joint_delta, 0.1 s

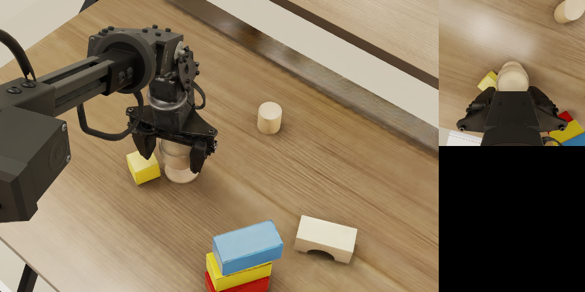R joints 20 12 19 1 59 -2, 298 98 57, -1 0 -100, 35 -94 0, 49. Camera 25 -189 601, 46 37 -80, 63 -78 0

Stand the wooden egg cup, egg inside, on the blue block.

R497510486498511499499
